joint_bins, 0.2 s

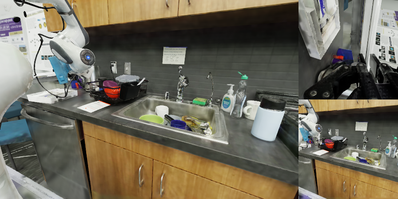R joints 65 8 -40 -130 120 129 -56, 537 405 199, 34 90 -26, -1 28 96, 16. Camera -49 -367 280, 90 32 -29, 34 -94 2

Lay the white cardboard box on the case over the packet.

127 145 132 143 135 122 136 1
